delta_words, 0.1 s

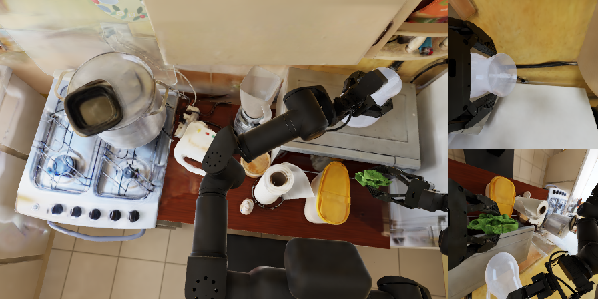R 464 892 181, -62 64 45, 24 -39 89, 44. L 493 793 452, 78 34 52, 55 1 -83, 93. Camera 1244, 0 96 30, 100 0 0

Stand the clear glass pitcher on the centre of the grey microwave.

R right 0 close 11 L up 4 tipaway 0 open 2
